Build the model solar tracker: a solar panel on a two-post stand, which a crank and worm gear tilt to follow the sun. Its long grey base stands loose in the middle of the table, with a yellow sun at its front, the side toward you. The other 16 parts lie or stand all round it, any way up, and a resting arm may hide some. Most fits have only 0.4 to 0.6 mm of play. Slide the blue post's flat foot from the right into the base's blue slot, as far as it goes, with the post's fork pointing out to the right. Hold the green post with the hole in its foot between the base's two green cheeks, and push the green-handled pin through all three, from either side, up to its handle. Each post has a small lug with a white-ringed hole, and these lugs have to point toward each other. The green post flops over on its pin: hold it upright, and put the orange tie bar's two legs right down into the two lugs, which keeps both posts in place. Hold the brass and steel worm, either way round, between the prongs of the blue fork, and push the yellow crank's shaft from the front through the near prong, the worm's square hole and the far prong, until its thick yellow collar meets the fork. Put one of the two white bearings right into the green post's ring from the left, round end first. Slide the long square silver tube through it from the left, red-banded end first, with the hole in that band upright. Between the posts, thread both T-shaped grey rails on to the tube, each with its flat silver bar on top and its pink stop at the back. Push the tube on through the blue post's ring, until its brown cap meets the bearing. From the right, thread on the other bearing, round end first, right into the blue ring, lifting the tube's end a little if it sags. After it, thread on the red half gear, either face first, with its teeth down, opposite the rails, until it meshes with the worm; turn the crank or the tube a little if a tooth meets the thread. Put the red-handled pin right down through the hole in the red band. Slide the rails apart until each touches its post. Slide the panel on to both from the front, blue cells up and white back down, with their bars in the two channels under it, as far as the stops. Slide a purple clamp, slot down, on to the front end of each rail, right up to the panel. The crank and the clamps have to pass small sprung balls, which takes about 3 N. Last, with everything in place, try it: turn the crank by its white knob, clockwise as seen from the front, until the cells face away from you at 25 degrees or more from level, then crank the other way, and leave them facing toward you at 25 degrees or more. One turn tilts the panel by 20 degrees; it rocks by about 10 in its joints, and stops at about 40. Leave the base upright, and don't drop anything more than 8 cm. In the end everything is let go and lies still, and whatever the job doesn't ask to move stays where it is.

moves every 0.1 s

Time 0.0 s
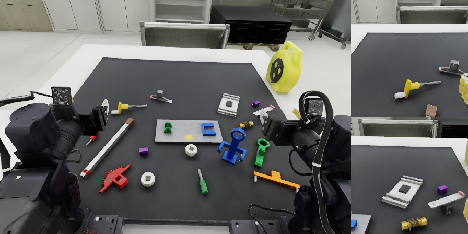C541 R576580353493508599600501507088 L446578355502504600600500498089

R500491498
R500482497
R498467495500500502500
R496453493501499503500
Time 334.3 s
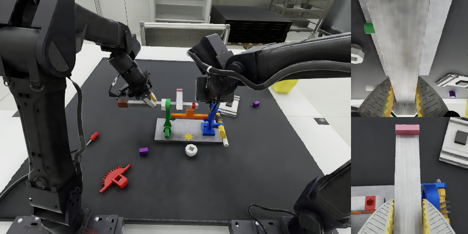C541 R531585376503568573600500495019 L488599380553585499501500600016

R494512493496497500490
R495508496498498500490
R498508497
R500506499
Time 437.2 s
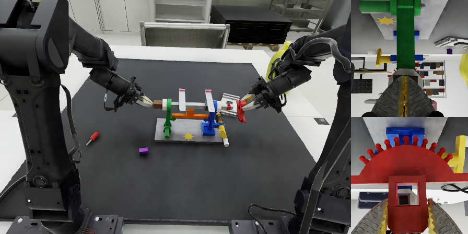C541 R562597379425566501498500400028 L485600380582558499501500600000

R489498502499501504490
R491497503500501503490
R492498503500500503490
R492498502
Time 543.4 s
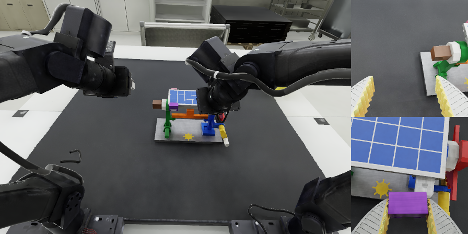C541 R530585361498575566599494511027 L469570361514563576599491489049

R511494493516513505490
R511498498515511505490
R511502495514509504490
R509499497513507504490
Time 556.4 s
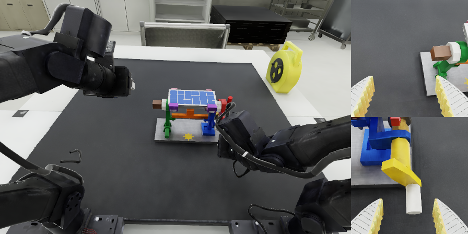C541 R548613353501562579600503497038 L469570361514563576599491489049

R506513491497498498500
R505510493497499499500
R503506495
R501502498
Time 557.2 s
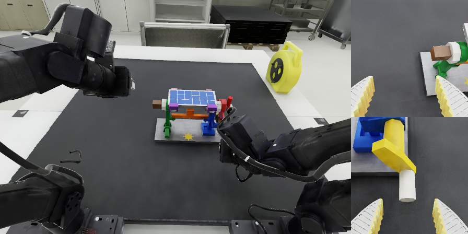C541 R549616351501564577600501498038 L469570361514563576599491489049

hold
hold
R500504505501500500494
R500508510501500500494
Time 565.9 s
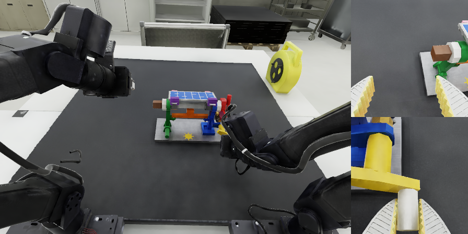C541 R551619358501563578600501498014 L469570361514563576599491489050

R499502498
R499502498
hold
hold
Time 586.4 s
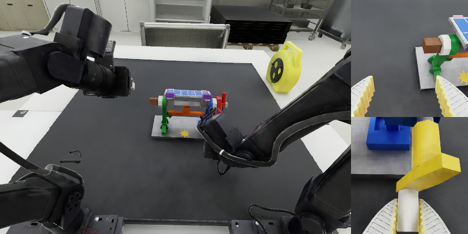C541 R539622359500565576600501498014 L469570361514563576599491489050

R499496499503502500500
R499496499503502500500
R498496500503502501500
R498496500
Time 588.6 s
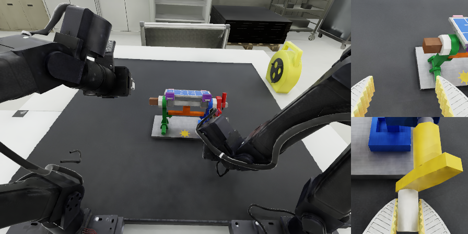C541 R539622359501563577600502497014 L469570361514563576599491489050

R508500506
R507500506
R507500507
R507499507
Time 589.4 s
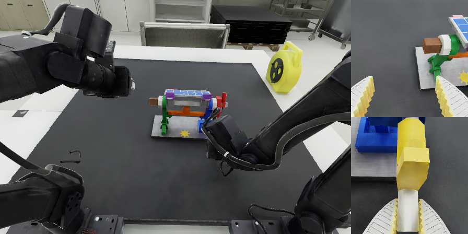C541 R542623360501563577600501498014 L469570361514563576599491489050

R507497507
R500500500500500500500
R500500500
hold
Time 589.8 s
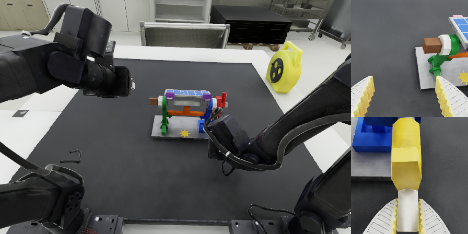C541 R543623360501564577600501498014 L469570361514563576599491489050

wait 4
R503498501
R506496502500502501500
R506496501
R507495502
R508494503
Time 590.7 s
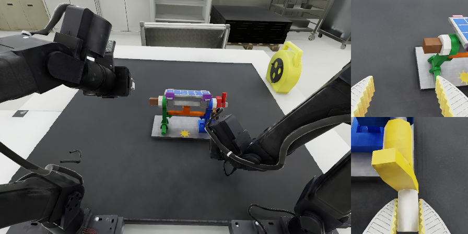C541 R544622359501564577600501497014 L469570361514563576599491489050

R508494503
R508493504
R507493504
R507493505
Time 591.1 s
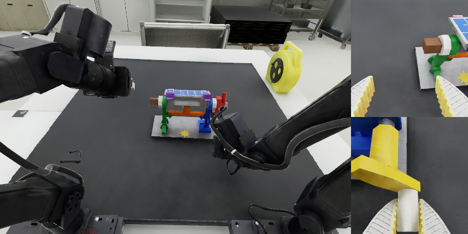C541 R546621359501564577600502497014 L469570361514563576599491489050

R507491506
R507490506
R506489506
R505489507
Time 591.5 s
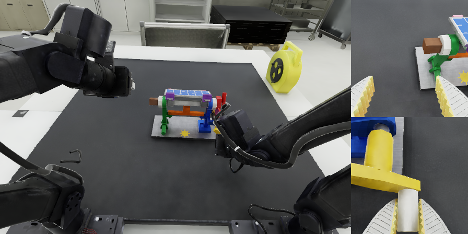C541 R548619360501565576600502498014 L469570361514563576599491489050

R505488507
R504488508
R502487508
R501486508
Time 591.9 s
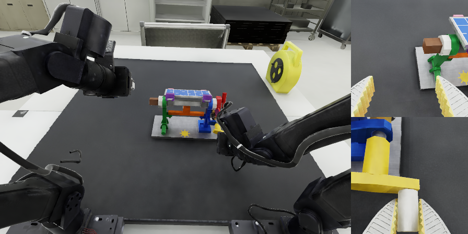C541 R549618360501565576600502498014 L469570361514563576599491489050

R500487508
R498487508
R497487508
R496486508
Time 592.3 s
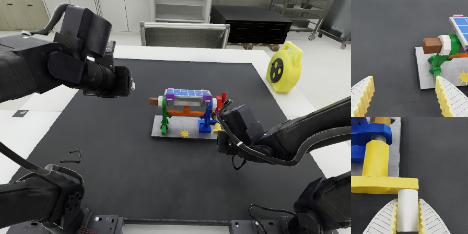C541 R549616360501565576600501498014 L469570361514563576599491489050

R495486507
R495488507
R496489507503501501500
R496489507
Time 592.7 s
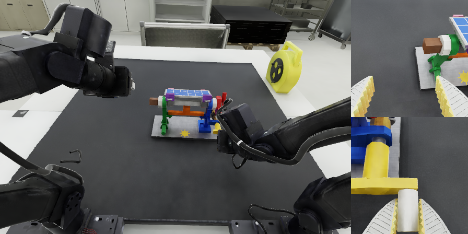C541 R549616360502565576600500498014 L469570361514563576599491489050

R496489507
R496489507
R496489507
R496490507502501502500
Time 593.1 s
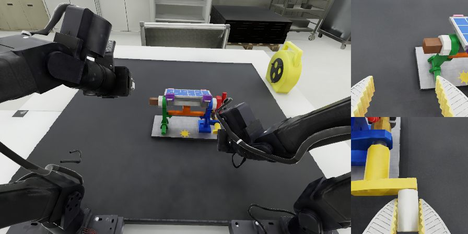C541 R549615360502565576600500497014 L469570361514563576599491489050

R497492506
R498495504
R498497503
R498497502
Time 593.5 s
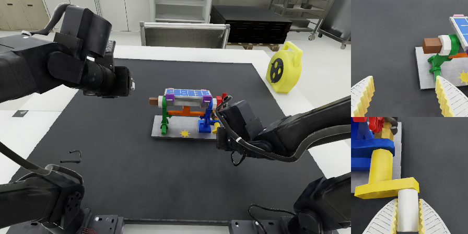C541 R548613361502564577600501497014 L469570361514563576599491489050

R498498502
hold
hold
R499497501
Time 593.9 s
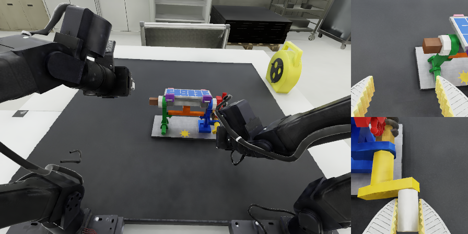C541 R548613361502564577600501497014 L469570361514563576599491489050

R498494502501501501500
R498492503
R499492503
R498491504
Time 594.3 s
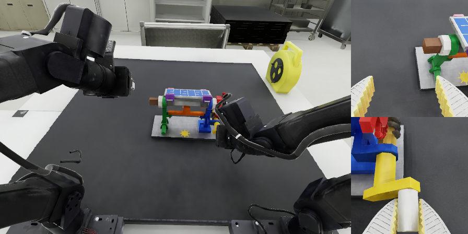C541 R547612361501564576600501497014 L469570361514563576599491489050

R495491503
R494491504502502501500
R494491504503502501500
R493492503503501501500
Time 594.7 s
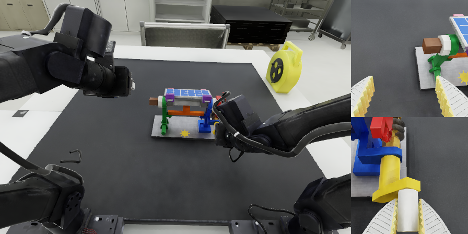C541 R546611362501565576600502496014 L469570361514563576599491489050

R491492503
R490493504
R492494504
R494498503
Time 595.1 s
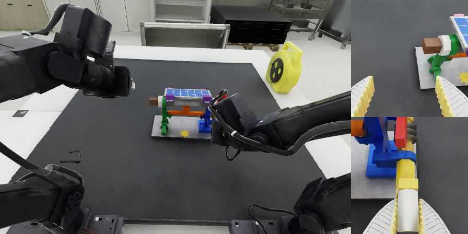C541 R543609362500564577600504497014 L469570361514563576599491489050

R493499503
R492500503501501498500
R494500502
R495501502
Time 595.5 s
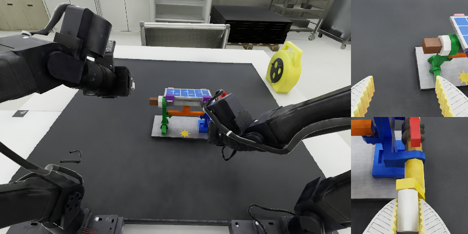C541 R541609362500564577600504497014 L469570361514563576599491489050

R494503502
R493504502
R494504502
R495506502
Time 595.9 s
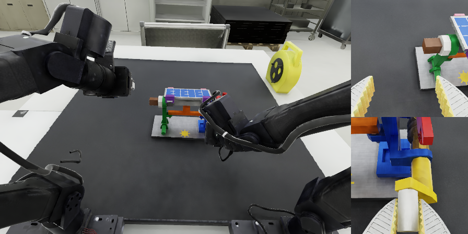C541 R539610362501564577600503497014 L469570361514563576599491489050

R495507502
R495508502
R497507502
R498507502
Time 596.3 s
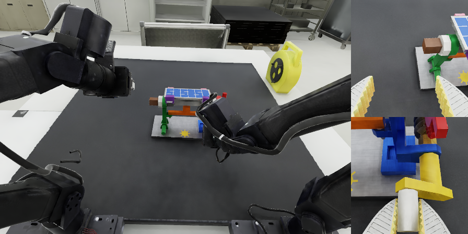C541 R537612362500564577600504497014 L469570361514563576599491489050

R499509502500501498500
R499510502
R500511502
R502511502
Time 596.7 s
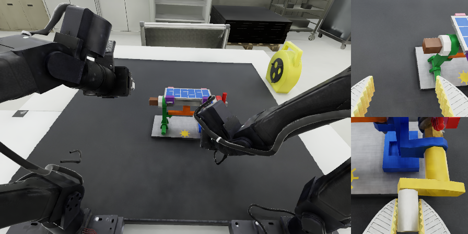C541 R536614362500564577600504497014 L469570361514563576599491489050

R503512502
R503510502500500497500
R505511500500500497500
R506511500500500497500
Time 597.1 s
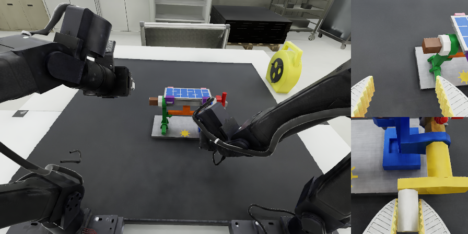C541 R536616362501564577600504496014 L469570361514563576599491489050

R506511500500500497500
R507510499500500497500
R507509499500500497500
R507508499500500497500
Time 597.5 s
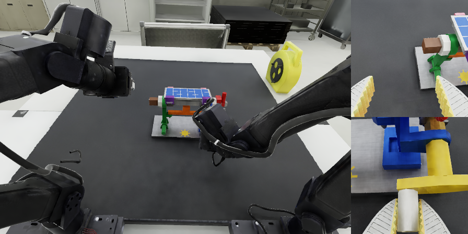C541 R536617363500564577600504496014 L469570361514563576599491489050

R507508499500500497500
R506508499500500496500
R506508499499500496500
R507508499499500496500
R506507500500500497500
R506507499500500497500
R508510498499500496500
R510512498498500495500
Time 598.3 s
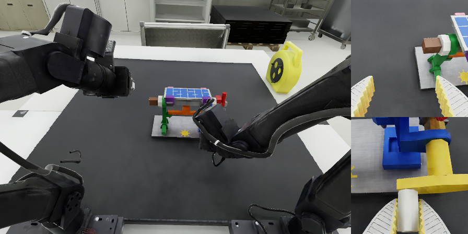C541 R536617363500564577600504496014 L469570361514563576599491489050

R512515497497500494500
R513516496496499494500
R514518495496499493500
R516519494495499493500
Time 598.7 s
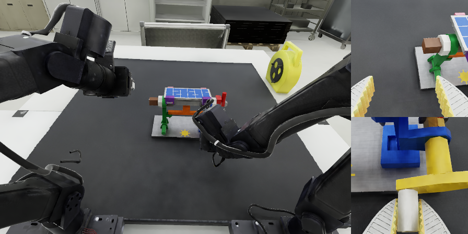C541 R536617363501564577600503496014 L469570361514563576599491489050

R516519494495499493500
R517520494495499494500
R518522494496500494500
R519523493495500494500
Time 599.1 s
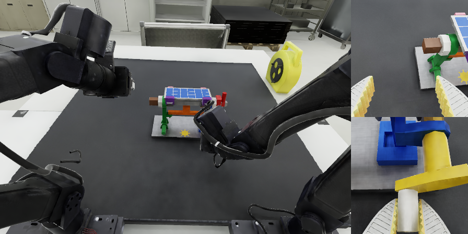C541 R537619362501565576600502497014 L469570361514563576599491489050

R518521493495500494500
R519520493496499495500
R521519493496500495500
R522520493496500494500
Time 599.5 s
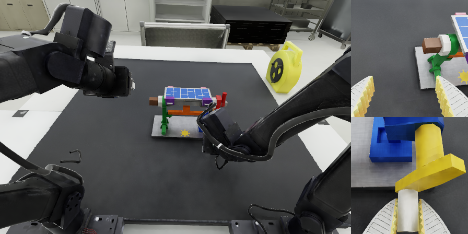C541 R539621362500565576600503497014 L469570361514563576599491489050

R523517493497500494500
R524516494497500494500
R525514494497500494500
R521512494497500494500
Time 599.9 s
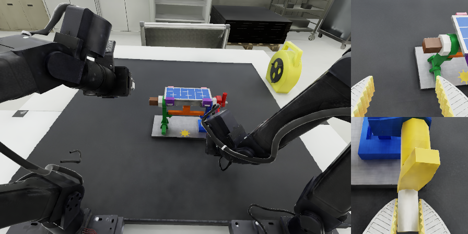C541 R541622362500565576600502498014 L469570361514563576599491489050

R521510494497501495500
R522508494498501495500
R524508494498501495500
R522508494498502495500
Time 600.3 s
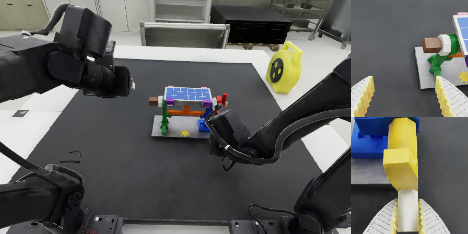C541 R544622362500565576600501498014 L469570361514563576599491489050

R520505494498502496500
R521503495499502496500
R522501495499502496500
R519503495499501496500
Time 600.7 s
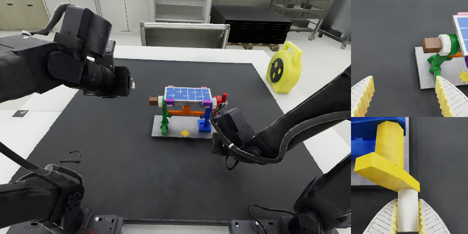C541 R546621362501565576600502498014 L469570361514563576599491489050

R516501496499501497500
R514500497500501497500
R513498498500502497500
R512496499501502497500
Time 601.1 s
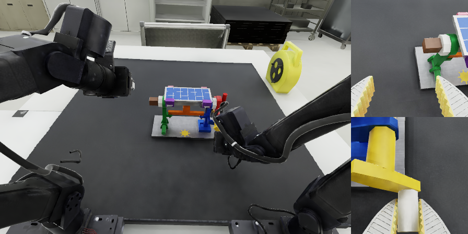C541 R547620362501566575600502498014 L469570361514563576599491489050

R511495501
R509494501
R507493501501501498500
R506491502
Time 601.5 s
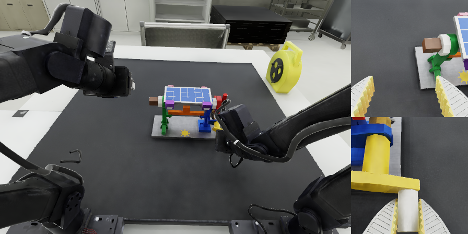C541 R548618362501565576600502497014 L469570361514563576599491489050

R504491502502501499500
R504493503
R503492503
R502490503
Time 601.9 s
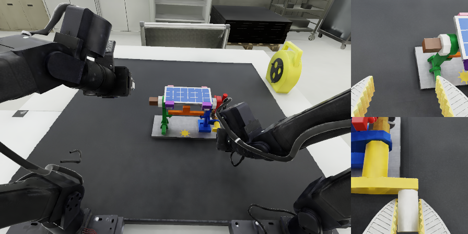C541 R549617362501565576600502497014 L469570361514563576599491489050

R501488503
R501489503503501499500
R499490502502500499500
R497492502
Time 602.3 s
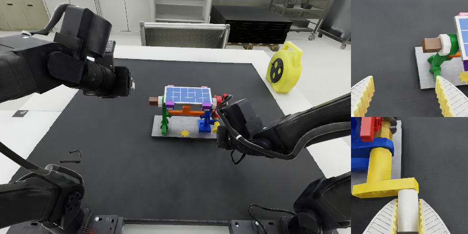C541 R548614362501565576600502497014 L469570361514563576599491489050

R498493502
R499495502
R499495502
R499496502
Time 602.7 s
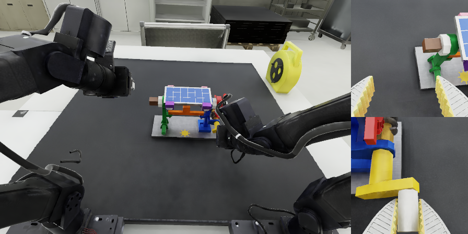C541 R548613362502565576600501497014 L469570361514563576599491489050

R499496502
R500496502
R500497502
R500497502
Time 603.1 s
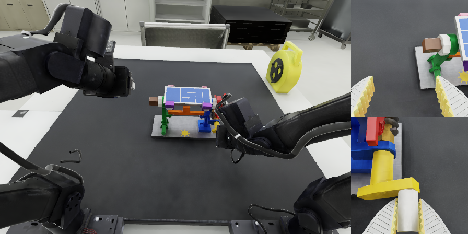C541 R548613362502565576600500497014 L469570361514563576599491489050

R500497502
R500497502
R500498502
R500498500499500500500
R499499498
R497498498498500500500
R495499497
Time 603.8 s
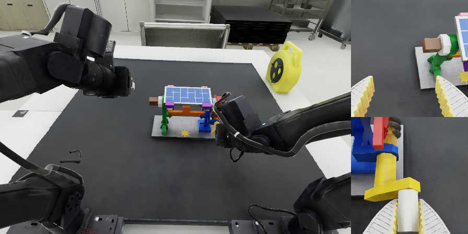C541 R547612362502565576600500497014 L469570361514563576599491489050

R494500498
R493502497
R493504497
R493505498
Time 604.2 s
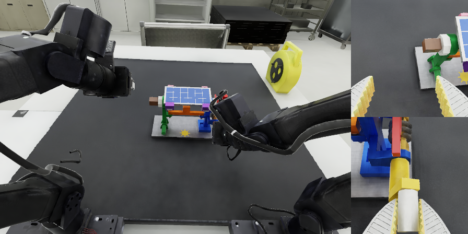C541 R544610362501564577600502497014 L469570361514563576599491489050

R496507497497500498500
R496508497497500498500
R495509497497499498500
R495510497497499498500
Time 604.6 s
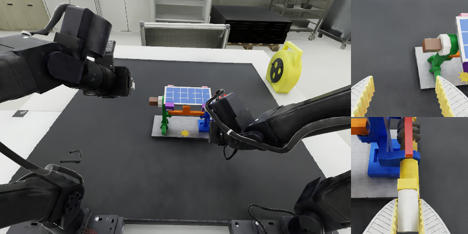C541 R542610362501565576600502497014 L469570361514563576599491489050

R496510497497499498500
R496512497497499498500
R496513496497499497500
R496515496497499497500
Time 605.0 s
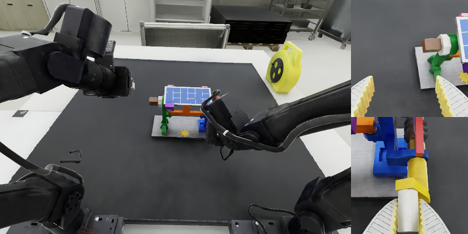C541 R540610362501565576600501497014 L469570361514563576599491489050

R497514496497499498500
R499516495496499498500
R500518494496499497500
R501520493495499497500
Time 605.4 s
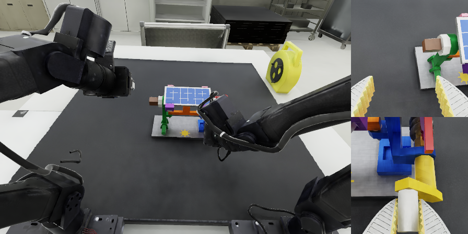C541 R538611362501564577600501497014 L469570361514563576599491489050

R502521493495499496500
R504523492495499496500
R506524491495499496500
R507525491494499495500
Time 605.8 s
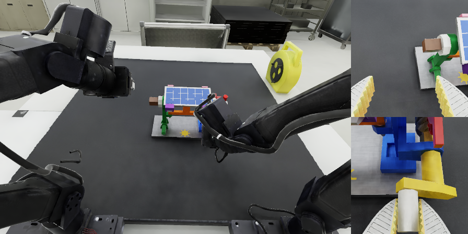C541 R537613362501565576600501497014 L469570361514563576599491489050

R509526490494499495500
R510525490494499495500
R512525489494499495500
R513527489494499495500
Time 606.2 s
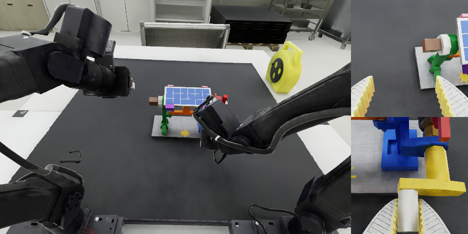C541 R536615363501565576600501498014 L469570361514563576599491489050

R514529489494499495500
R514529488493499494500
R512524490494499495500
R510519492496499496500
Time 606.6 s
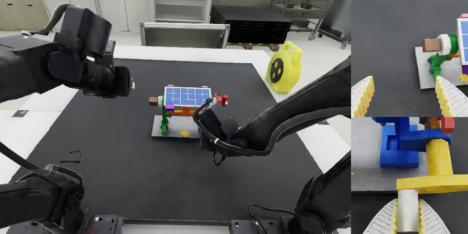C541 R536617363501565576600501498014 L469570361514563576599491489050

R509516493496499497500
R508513494497499497500
R506511495498500498500
R505509497
R504507498499500499500
R503505500500500499500
R501503501501500499500
R502503501
R503503501
R503503501
R503503501
R503503501
R503503501
R503504501
R503504501
R505506500
R506508499499500498500
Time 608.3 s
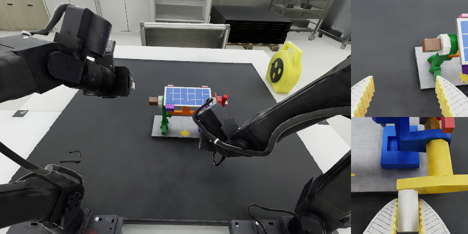C541 R536617363501564576600502497014 L469570361514563576599491489050

R508511497498500498500
R508513496497499497500
R509516494496499497500
R511518493496499496500
R512520492495498496500
R514522491494498495500
